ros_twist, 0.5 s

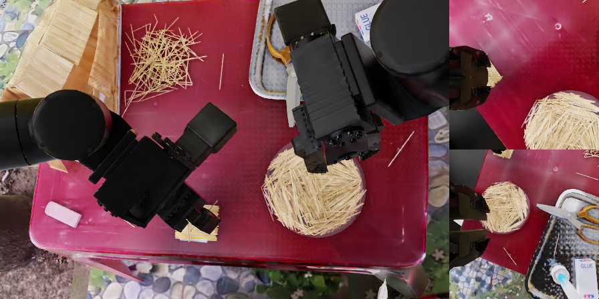R 352 -133 136, 3 4 -100, 32 -95 -3, 15. L 288 82 28, 0 0 -100, -62 -79 1, 0. Camera 151 -197 875, 26 27 -93, 8 -96 -26

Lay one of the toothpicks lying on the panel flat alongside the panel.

right_twist: {linear: {x: 0.090, y: 0.000, z: -0.044}, angular: {x: 0.05, y: -0.04, z: 0.70}}
right_gripper: {position: 0.014}
left_twist: {linear: {x: 0.020, y: 0.010, z: 0.001}, angular: {x: 0.00, y: -0.01, z: -0.72}}
left_gripper: {position: 0.000}
